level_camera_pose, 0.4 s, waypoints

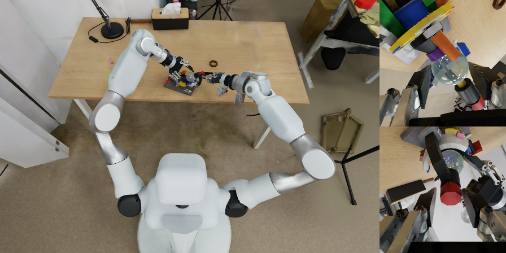R 66 745 694, -75 34 58, -67 -40 -63, 37. L 9 785 718, 67 74 5, 55 -54 64, 50. Camera 877, 1 88 48, 100 -1 0
R516686424425534558433460437037 L502696430567574505555446564050

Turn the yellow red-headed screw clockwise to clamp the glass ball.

R517686424423532555436465431013 L502696430567574505555446564037
